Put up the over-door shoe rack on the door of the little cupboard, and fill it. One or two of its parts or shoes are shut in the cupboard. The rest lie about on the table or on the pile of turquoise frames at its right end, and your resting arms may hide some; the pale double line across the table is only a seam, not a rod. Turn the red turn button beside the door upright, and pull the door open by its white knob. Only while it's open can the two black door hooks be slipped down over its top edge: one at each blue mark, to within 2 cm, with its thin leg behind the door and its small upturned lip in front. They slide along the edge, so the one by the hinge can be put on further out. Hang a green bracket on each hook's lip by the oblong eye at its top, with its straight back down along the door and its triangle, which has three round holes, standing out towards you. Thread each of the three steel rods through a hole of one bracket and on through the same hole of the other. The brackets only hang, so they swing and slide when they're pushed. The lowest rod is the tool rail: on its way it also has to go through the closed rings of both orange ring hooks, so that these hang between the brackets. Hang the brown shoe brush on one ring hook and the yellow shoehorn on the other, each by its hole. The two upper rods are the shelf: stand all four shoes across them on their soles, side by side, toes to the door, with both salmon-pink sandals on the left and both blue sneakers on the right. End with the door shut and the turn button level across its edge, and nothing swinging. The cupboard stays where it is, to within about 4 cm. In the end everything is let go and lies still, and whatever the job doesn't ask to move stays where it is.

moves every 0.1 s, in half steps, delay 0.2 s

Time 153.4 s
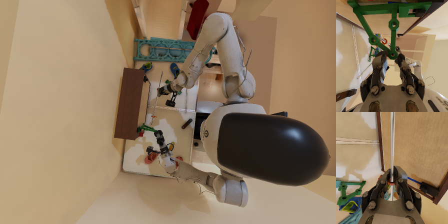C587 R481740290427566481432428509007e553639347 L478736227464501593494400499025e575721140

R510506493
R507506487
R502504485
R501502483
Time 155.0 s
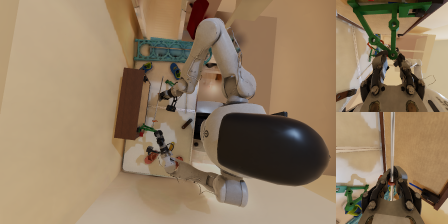C587 R481742282428566480431428509007e546643344 L478736227464501593494400499025e575721140

R501510483
R502508485
R501508489496502501493
R501510491
R501512489496502499493
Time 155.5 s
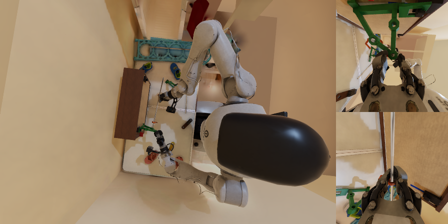C587 R481744280427565480432428512007e544645343 L478736227464501593494400499025e575721140

R499508492
R501510497494500502493
R500512500492500502493
R501512502494500500493
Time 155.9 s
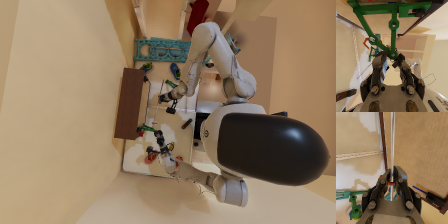C587 R481745278426564479432428514007e543647343 L478736227464501593494400499025e575721140

R501506502
hold
hold
hold
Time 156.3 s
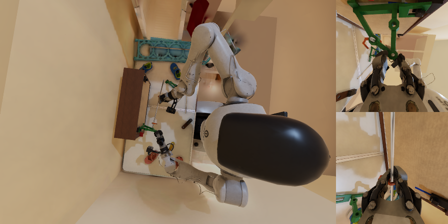C587 R481747278426563477433428517007e543649343 L478736227464501593494400499025e575721140

R500500500500500500531
R500500500500500500531
R500500500500500500524
R500500500500500500507
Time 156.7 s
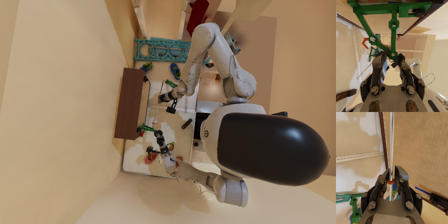C587 R481747278426563477433428517022e543649343 L478736227464501593494400499025e575721140

hold
hold
hold
hold
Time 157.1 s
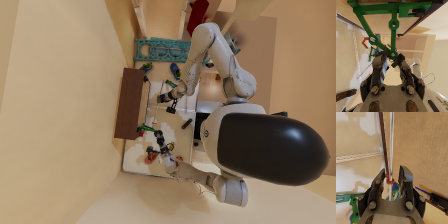C587 R481747278426563477433428517037e543649343 L478736227464501593494400499025e575721140

hold
hold
hold
hold
hold
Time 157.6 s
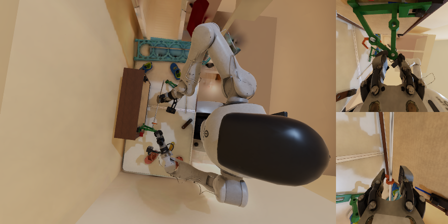C587 R481747278426563477433428517037e544648344 L478736227464501593494400499025e575721140

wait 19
R529488497499500496500
R556478497496498493500
R563472495495498491500
R559496507493498485500
R560518517489496478500
R558530526488496476500e571506532
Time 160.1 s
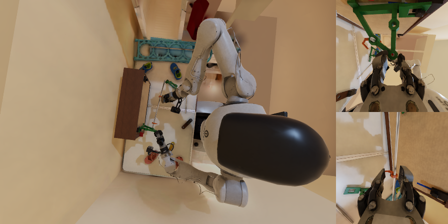C587 R491744278431567474428433518037e551646347 L478736227464501593494400499025e575721140

R555528527489498478500e567508527
R553530529489498478500
R553530527491498480500
R551530530493498479500
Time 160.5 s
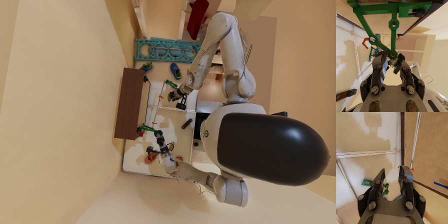C587 R504750282444576466417448520037e563646352 L478736227464501593494400499025e575721140

R554532531493496477500
R553534534493496477500
R531522524496498487500
R529522526498498488500
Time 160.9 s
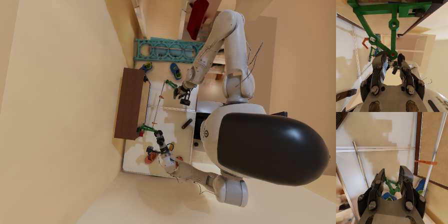C587 R516757287459581459409464520037e569645354 L478736227464501593494400499025e575721140

R543530530498496482500
R553538540500496479500
R534526527500498485500
R533530532502496487500
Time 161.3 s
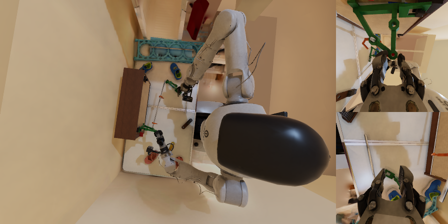C587 R524762293469585456405475518037e569644354 L478736227464501593494400499025e575721140

R539536538503494484500
R544540545505494482500
R532528530504496486500
R525524526505496490500
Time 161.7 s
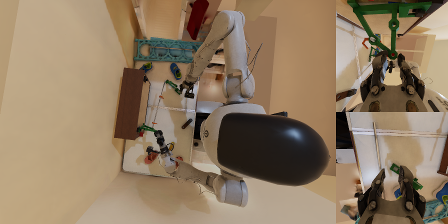C587 R531769299480588456402486515037e567644353 L478736227464501593494400499025e575721140

R522522524503496491500
R520522523503496491500
R516518518504498492500
R515514514503498495500
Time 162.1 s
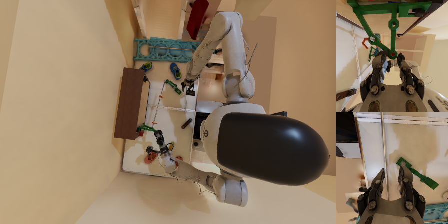C587 R536774305489590458401493512037e566646353 L478736227464501593494400499025e575721140

R512510513503498495500
R509508510
R507508508501498497500
R509508510501498496500
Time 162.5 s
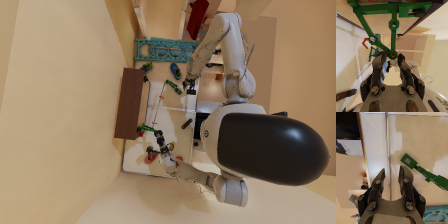C587 R539777308493591460401497511037e565647353 L478736227464501593494400499025e575721140

R509508510
R506506506501498497500
R503504503
hold
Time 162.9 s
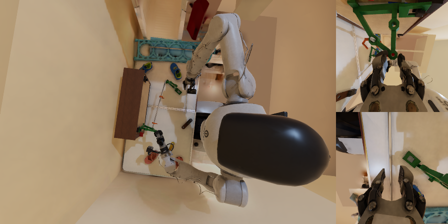C587 R540778309495592460401499510037e564647353 L478736227464501593494400499025e575721140

hold
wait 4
R503528491
R505556482
R510556480
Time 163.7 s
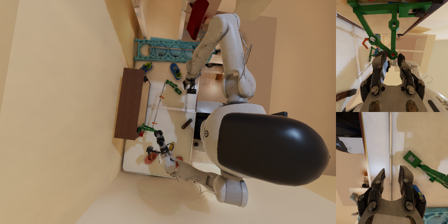C587 R540779309495592461400499509037e563649353 L478736227464501593494400499025e575721140

R511552488
R506554494
R505538496
R507520496
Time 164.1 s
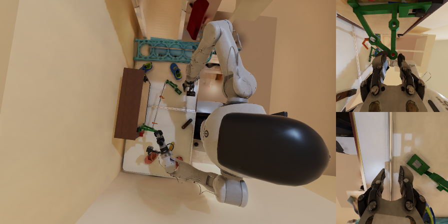C587 R540790307495592461400499509037e560658352 L478736227464501593494400499025e575721140

R501506497498498501462
R500500500500500500500
R500500500500500500513
R502498499500500500531
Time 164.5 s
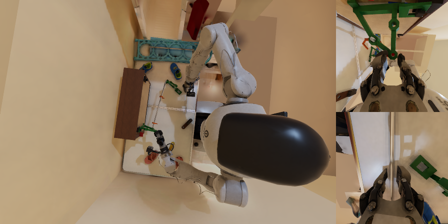C587 R541794307496592461400499509016e557661351 L478736227464501593494400499025e575721140

R500496500500500500524
R500496500500500500507
R499496498
hold
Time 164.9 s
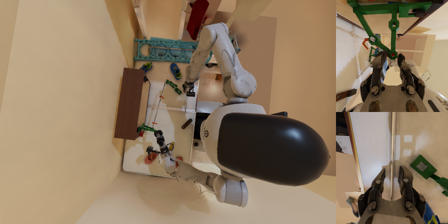C587 R541793307496592461400499508036e557661351 L478736227464501593494400499025e575721140

hold
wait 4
R502500499500500500462
R502500499500500500462
R500500500500500500476
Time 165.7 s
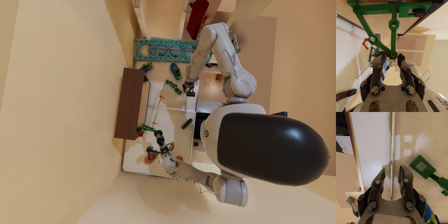C587 R541793307496592461400499508031e557661351 L478736227464501593494400499025e575721140

R498500501500500500494
R498500501500500500494
R498500501500500500494
R498474501
R498450501
R496438499
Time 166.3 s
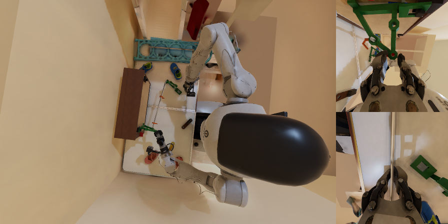C587 R542792307497592461400500508007e558660352 L478736227464501593494400499025e575721140

R492438501
R492462501
R492486501e518494505
Re514502504
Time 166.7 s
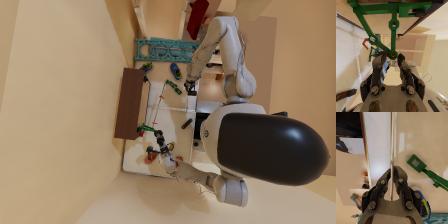C587 R542781307497592460400500508007e565652354 L478736227464501593494400499025e575721140

hold
hold
hold
hold
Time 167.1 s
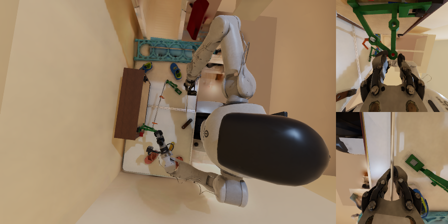C587 R541781307496592461400500508007e567651354 L478736227464501593494400499025e575721140

R469464489506508505494
R440428477509514508494
R420410467509512514494
R418414472509508516494
R417418470507502517494
R413420469509496520494
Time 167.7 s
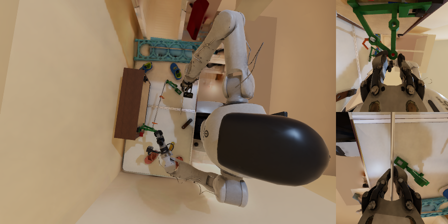C587 R530768302488594467402493517007e568643353 L478736227464501593494400499025e575721140

R408424468509492522494
R409426466507490523494
R408428466508488525494
R409428466508488525494
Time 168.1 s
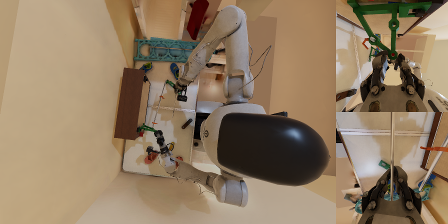C587 R513752296476593472403479514007e566636351 L478736227464501593494400499025e575721140

R411430465507490529494
R411430465506492532494
R423436463505496534494
R428440466503502537494
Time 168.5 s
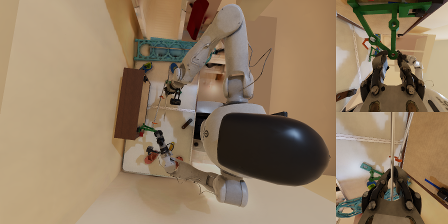C587 R494737289460588475409460505007e562631348 L478736227464501593494400499025e575721140

R444452467503506535494
R451458470501508537494
R466482479501504523494e479518498
R480502490500500506494e483516499
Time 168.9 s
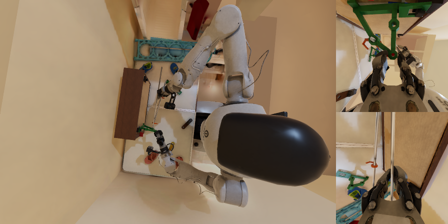C587 R479724283436574479424435507007e558630346 L478736227464501593494400499025e575721140

R480506498499502504494
R483502499
R485504498501502502494
R484504501499502504494
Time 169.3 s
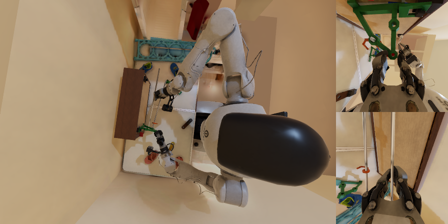C587 R475723281430568480429430507007e555632345 L478736227464501593494400499025e575721140

R485504500
R487504500501500502494
R491502499
R497504499
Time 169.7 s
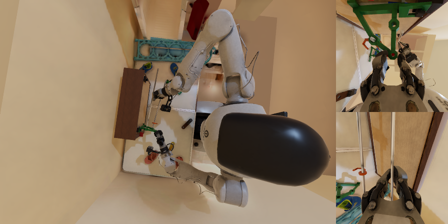C587 R472723281428567480431428508007e553633344 L478736227464501593494400499025e575721140

hold
hold
hold
hold
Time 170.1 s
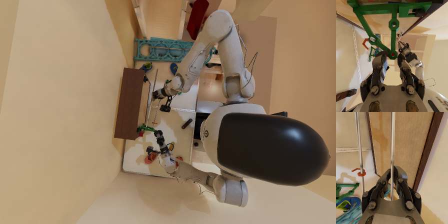C587 R472724281428566480431428508007e552633344 L478736227464501593494400499025e575721140

R499506503
R501512504
R503512503
R503514503
R501514504
R502514506
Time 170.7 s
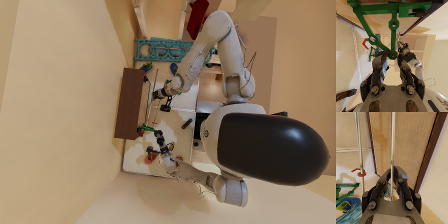C587 R471725281428566480432427508007e551633344 L478736227464501593494400499025e575721140

R503514501
R501514497
R500512494
R499506490
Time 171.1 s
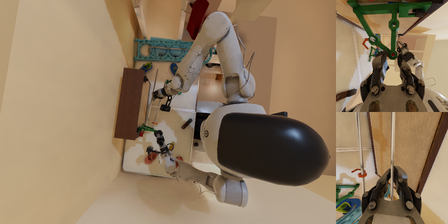C587 R472728281428566480432427508007e550634343 L478736227464501593494400499025e575721140

R498502488
R498502488
R496502489
R496504489
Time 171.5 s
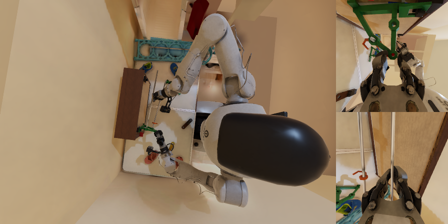C587 R471729279428566480432427508007e548635342 L478736227464501593494400499025e575721140

R496504489
R498504488
R498502486
R498502486
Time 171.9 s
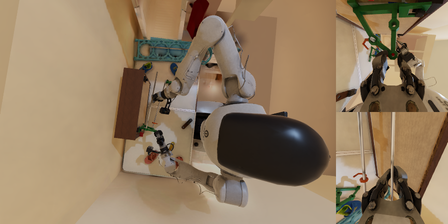C587 R471729277428566481432427508007e545635341 L478736227464501593494400499025e575721140

R499502492
hold
hold
hold
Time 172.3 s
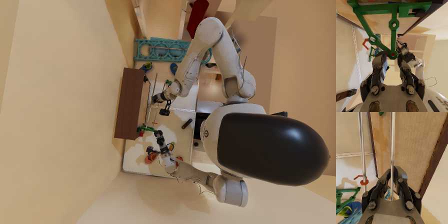C587 R470729275428566480432427508007e543635339 L478736227464501593494400499025e575721140

hold
R498506488496502501494
R498510480
R497508484
R498508488496500499494
R498508488
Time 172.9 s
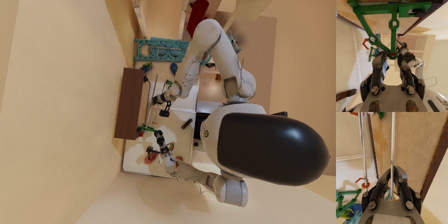C587 R470730272427565480432427510007e541637338 L478736227464501593494400499025e575721140

R498508486496502501493
R499506490
R500510494494500500493
R499512498492500501493
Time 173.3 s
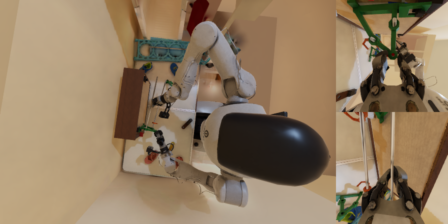C587 R470732270427565479433427512007e539638337 L478736227464501593494400499025e575721140

R498514501492500501493
R498508501
hold
hold
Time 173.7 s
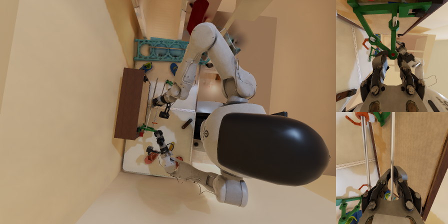C587 R469734269427563475433428515007e539641338 L478736227464501593494400499025e575721140

hold
hold
R501500502500500500524
R501500502500500500524
R500500500500500500518
